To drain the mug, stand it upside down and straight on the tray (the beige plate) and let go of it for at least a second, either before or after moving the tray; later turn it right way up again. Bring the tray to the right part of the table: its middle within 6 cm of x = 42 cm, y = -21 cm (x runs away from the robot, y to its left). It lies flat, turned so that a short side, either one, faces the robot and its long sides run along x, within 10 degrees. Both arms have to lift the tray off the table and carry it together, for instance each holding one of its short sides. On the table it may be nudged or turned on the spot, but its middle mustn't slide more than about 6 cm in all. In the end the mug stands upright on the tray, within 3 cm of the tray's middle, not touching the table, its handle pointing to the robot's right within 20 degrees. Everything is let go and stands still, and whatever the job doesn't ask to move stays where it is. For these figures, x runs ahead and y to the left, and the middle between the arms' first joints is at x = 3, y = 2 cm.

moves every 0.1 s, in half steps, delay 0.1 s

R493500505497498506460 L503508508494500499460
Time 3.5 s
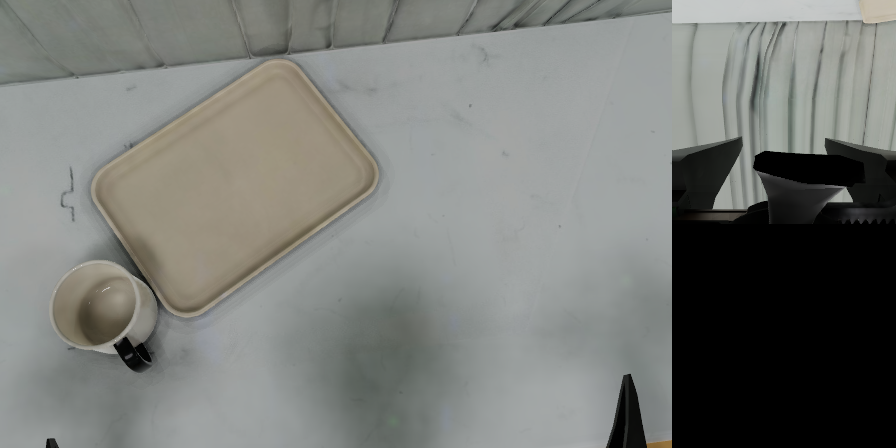C574 R568628254489507599401499489084 L440624240489502599401501489084

R485500508494494511460 L504518517488500498460
R469496516491488523460 L506528531478496497474
R458490522489484531476 L508532544472494496492
R452488525489482537489 L507534548471494494500
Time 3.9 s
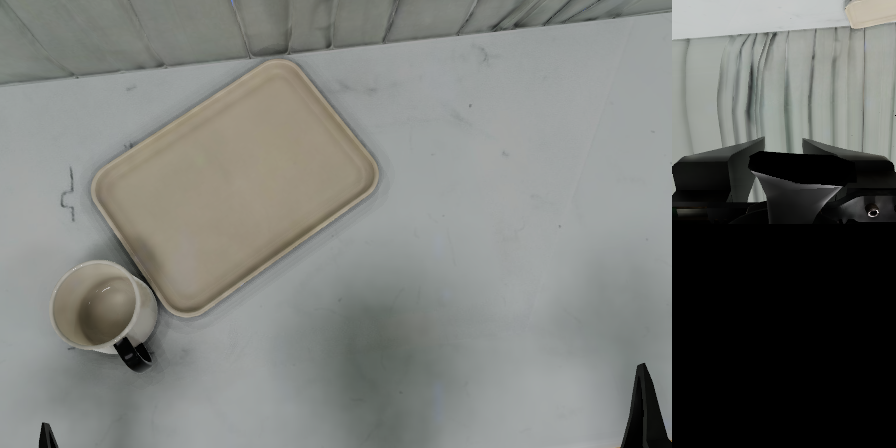C574 R564630257482514597402487484029 L443632246490519598401500489045

R450486525488482539500 L505532549471492492500
R450486525488482539500 L505532547469494491500
R450486525488482539500 L507534546469494491500
R450486527488480539500 L508538542467494493500
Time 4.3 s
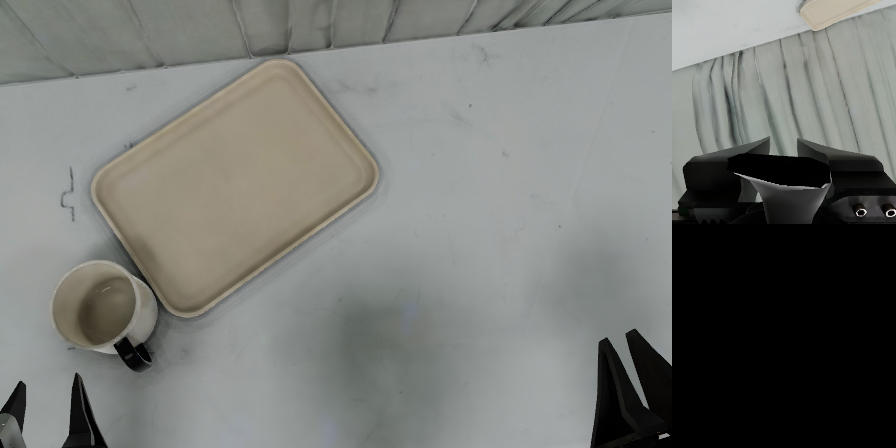C574 R556630261470518594408467478027 L444638253489538592401501487044

R448486527488480539500 L506542539465494493500
R448486525486480538500 L505540535463492492500
R450488525486482538500 L507540533463494492500
R450488525486482538500 L506540531461494492500
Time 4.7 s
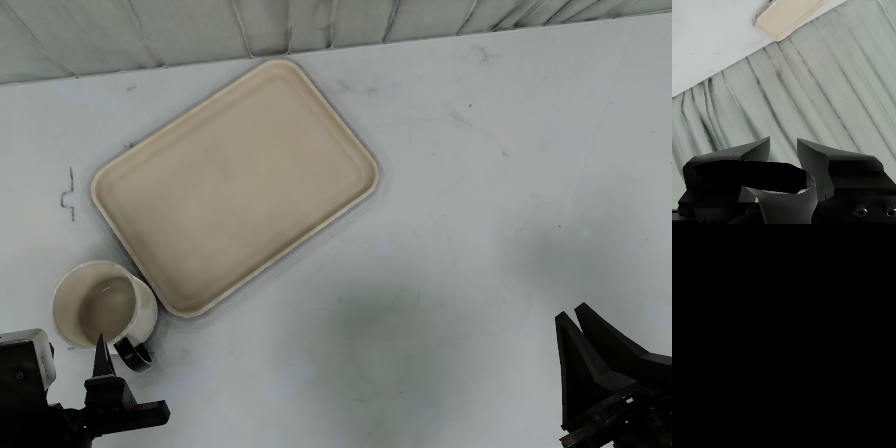C574 R546630267454520586424441473027 L446646262488561578401502484044

R450488525486482538500 L506542527461494492500
R448486525486480538500 L507540523461494492500
R448488525486480538500 L507538523461494492500
R448488523486480538500 L507536521461496492500
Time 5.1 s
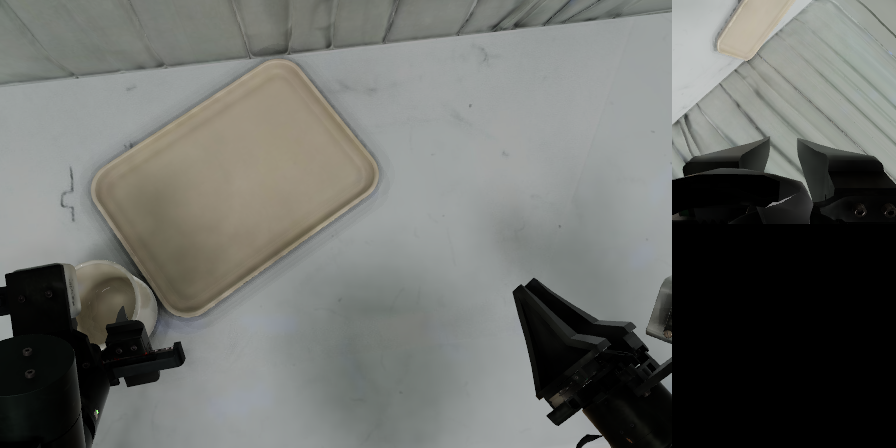C574 R539630271442517580441424473027 L448652268489577563402501482044

R450486523486482538500 L506536517459494492500
R450486523486482538500 L504534513459494492500
R454488522489482535500 L503532508462494494500
R468490513492486525500 L500524502472496496500
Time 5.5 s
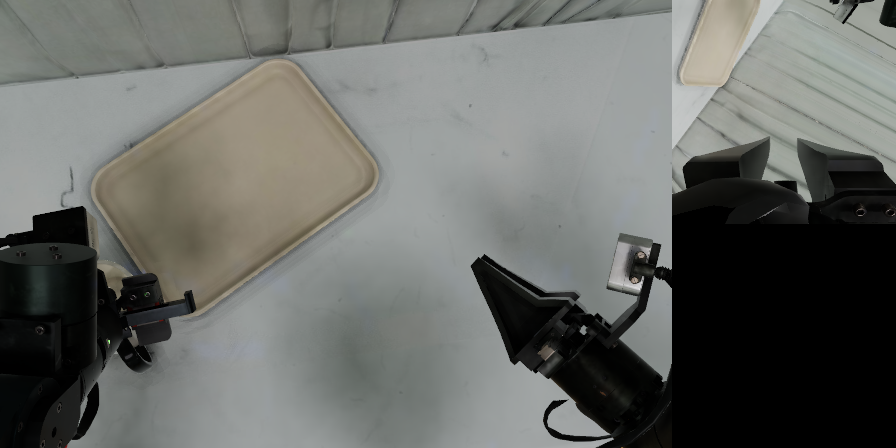C574 R530630276430511571463410477027 L449657273492590543402501479044

R474490510495490521500 L500520498476496497500
R474492510495490519500 L500516500478496497500
R476494509493490517500 L500516500480496497500
R479494505496492514500 L498516498482496497500
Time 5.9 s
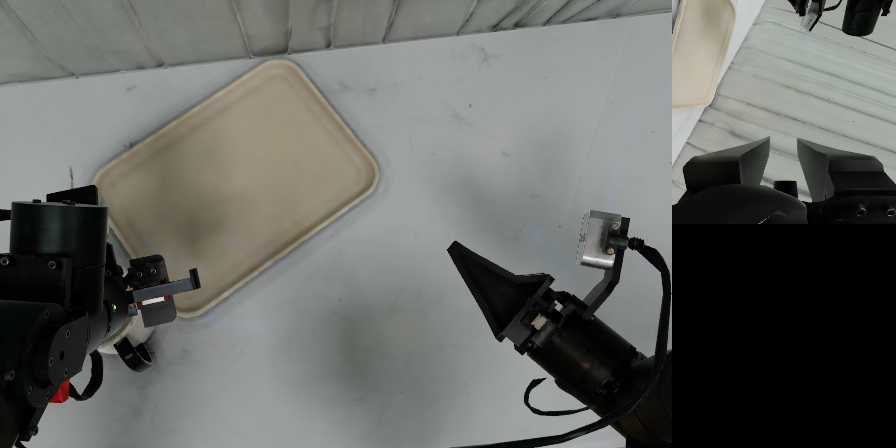C574 R525630279425505566476405480027 L450659275493595530402500478044

R481496505496492512500 L498514498484496498500
R481498505496492512500 L498514500484496498500
R483498506496492512500 L498514500484498498500
R483498504497494510500 L498514498484498498500
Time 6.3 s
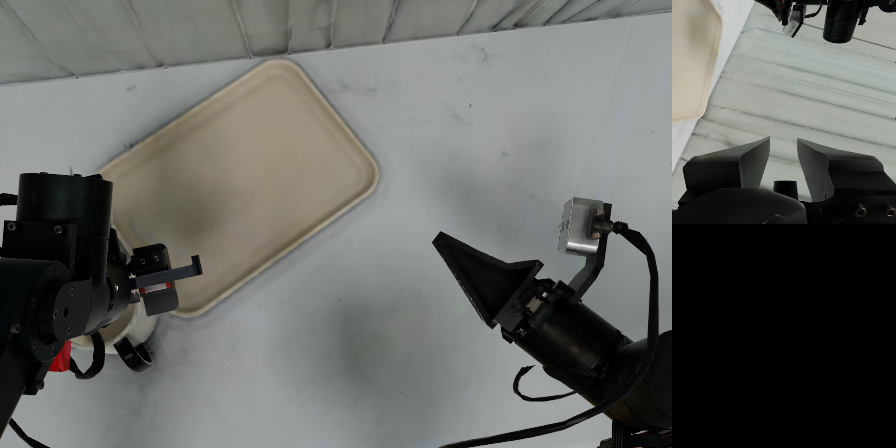C574 R522630281422501563485403483027 L450661276495598521403500477044

R488498500497496506500 L499512494490498499500
R494498499 L497508493494498499500
L497508493
L497508493
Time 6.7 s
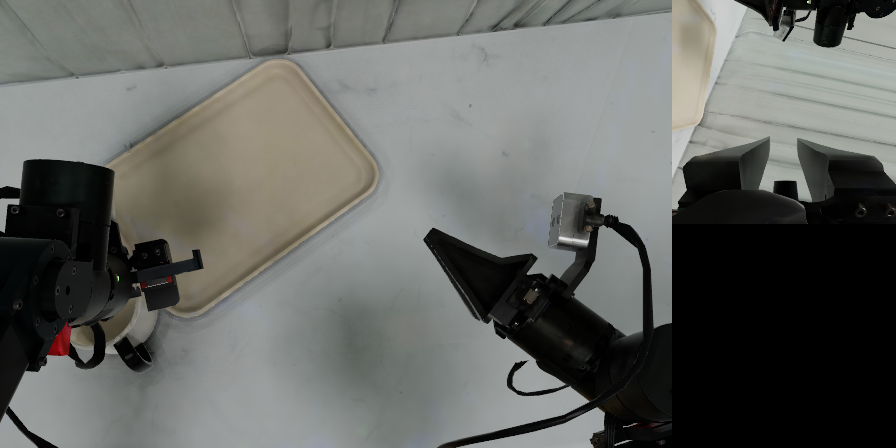C574 R521629281422499562488402484027 L451661276496598519403500477044

L497506495
R496502499 L497506495
L498504498
hold
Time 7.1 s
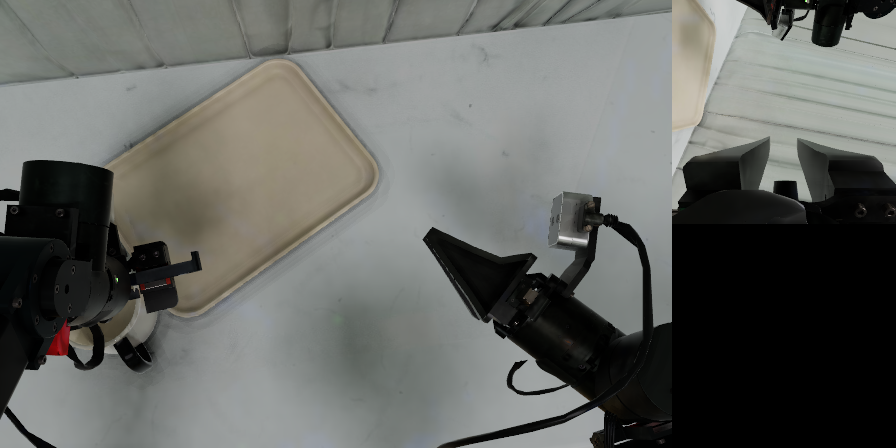C574 R521629281421499562488402484027 L450662275495598517403500477044

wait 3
L498510502
L496520501
L493538503
L493550507
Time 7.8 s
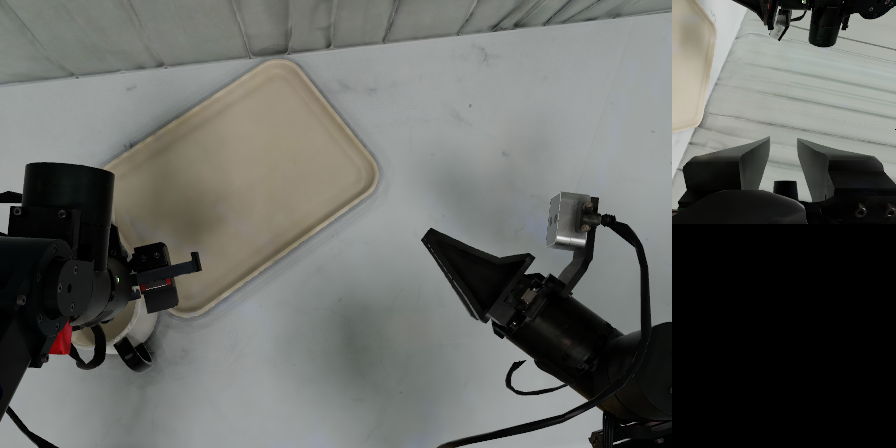C574 R520629281421499561488402484027 L450665275495598517403499476044

L494552511
L498550514
L498538512
L499530508
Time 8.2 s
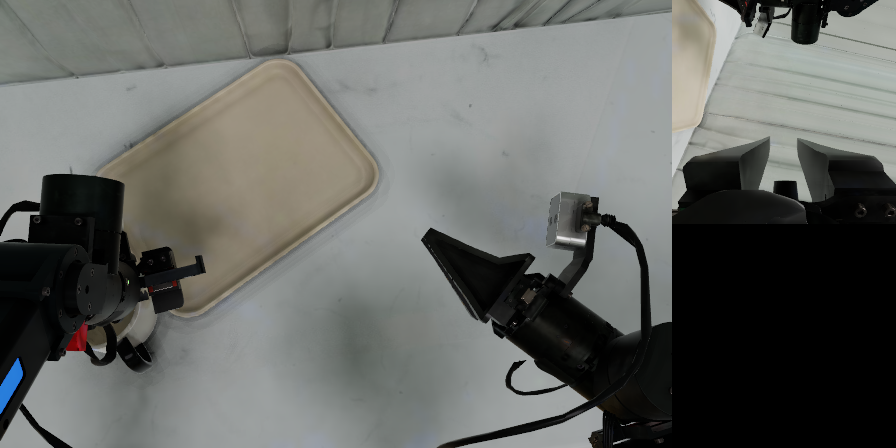C574 R520629281421499561488402484027 L449675277495599516403500475044

L499514504502502500460
L500506502500502500460
L500502500500502500471
L500500500500502500490
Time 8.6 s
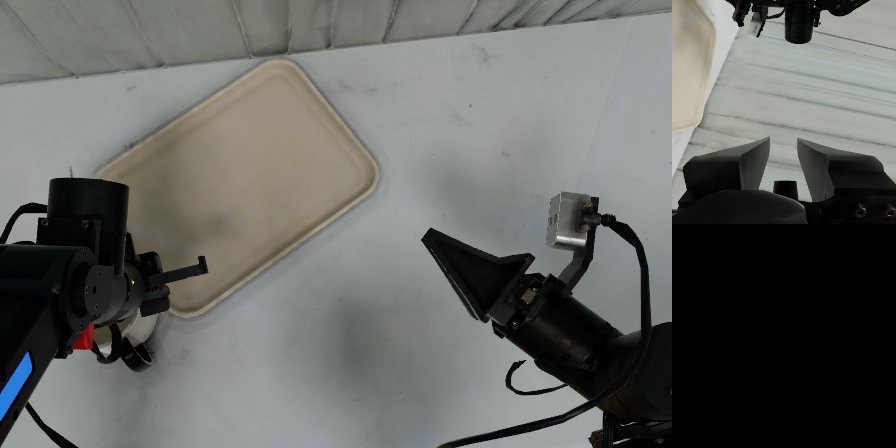C574 R520629281421499561488402484027 L449677277496599517403500476005

hold
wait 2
L500486502
L500470502
L504448503498498498496
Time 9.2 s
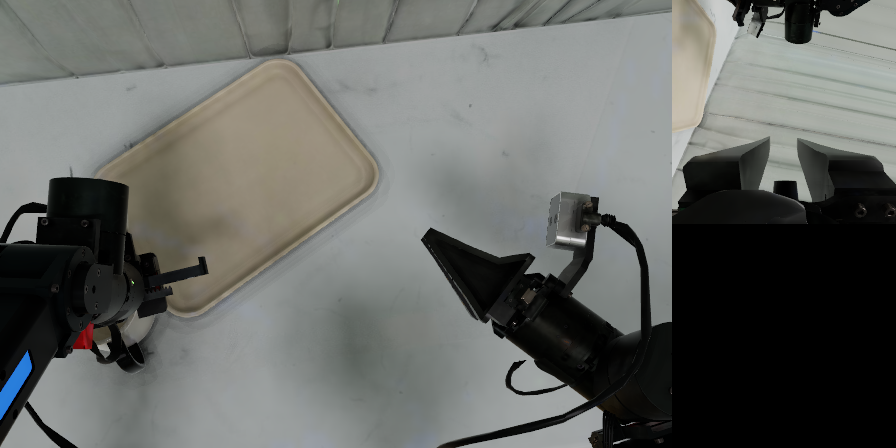C574 R520629281421499561488402484027 L449677277496599516403500476005

L505430509501496494496
L520438515499490482496
L532452517494482471496
L542464518489480464496
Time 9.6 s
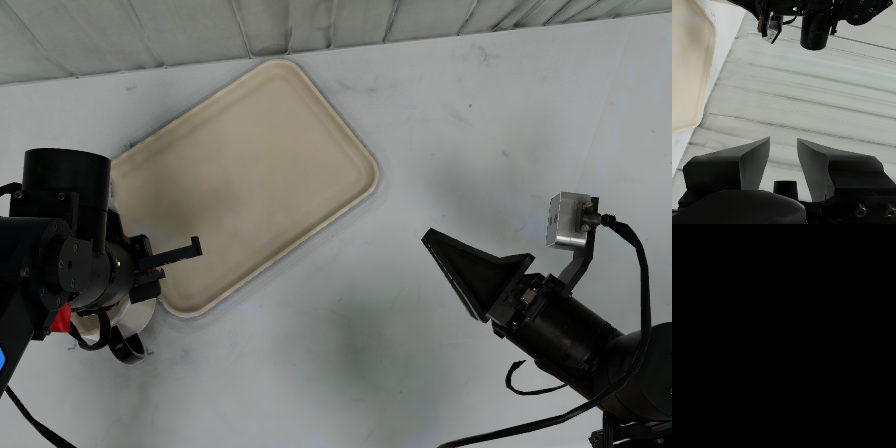C574 R520629281421499561488402484027 L452666280506599515405510472005

L544468517488478460496
L542468514490478460496
R498500500 L542468514490478460496
L544468517490478458496
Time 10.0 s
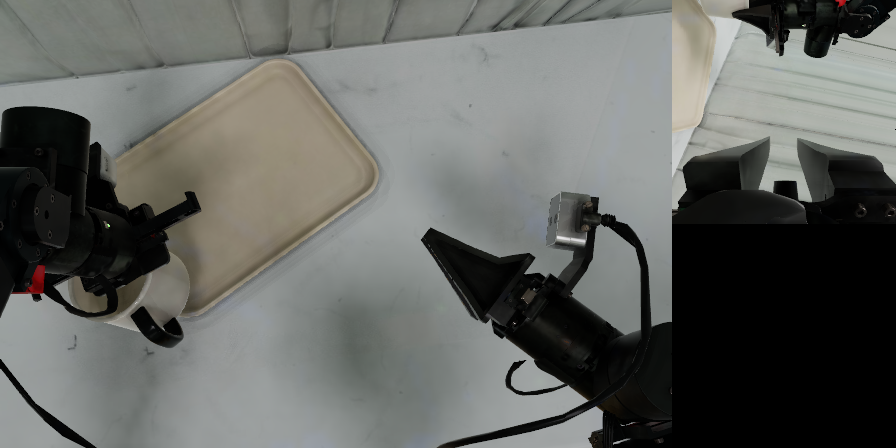C574 R520629281421499561488402484027 L459661283525596511413527460005

R498502502 L546468517488478458496
L546468517488478456496
R498500502 L546468517488478456496
L546468517489478454496
